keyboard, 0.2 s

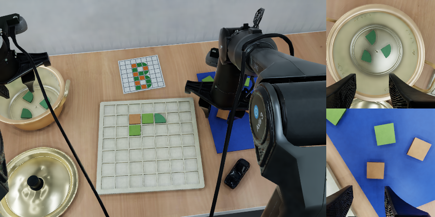R 125 619 357, 0 100 -1, 94 0 -34, 44. L -294 538 372, -4 99 10, 94 0 34, 44. Camera 655, 0 86 52, 100 0 0

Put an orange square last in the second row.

R> d3 f4 w2
